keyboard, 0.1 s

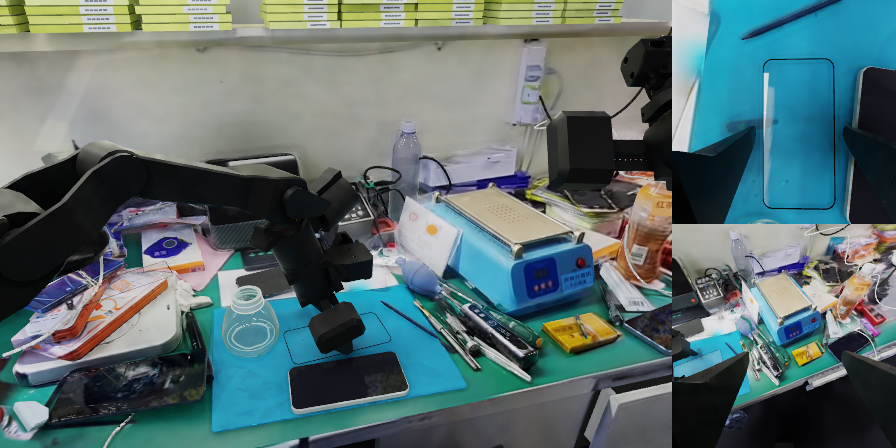R 276 160 393, 9 65 76, 99 -2 -11, 86. L 0 431 498, 33 94 12, 32 1 -95, 82. Camera 453, 0 46 89, 100 0 0

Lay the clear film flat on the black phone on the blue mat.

L> a1
